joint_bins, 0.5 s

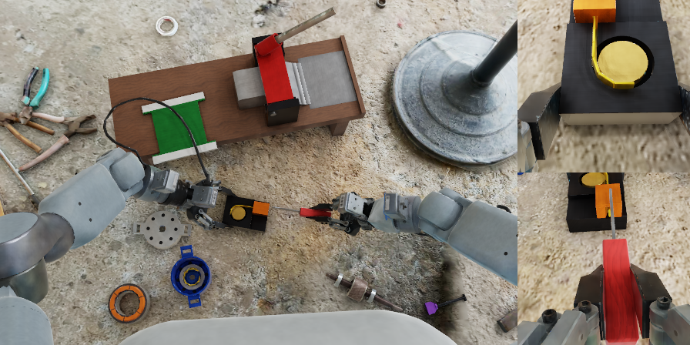R joints -33 44 -55 62 34 27 -30, 351 -125 60, 18 80 -57, 98 -22 0, 18. L joints 24 -66 59 -35 -24 -33 49, 374 53 16, -16 -74 -65, -97 22 -2, 70. Camera 104 7 1197, 29 -2 -96, -5 -100 0

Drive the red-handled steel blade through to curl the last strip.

126 138 128 112 128 135 127 1 128 128 128 128 128 128 128 73
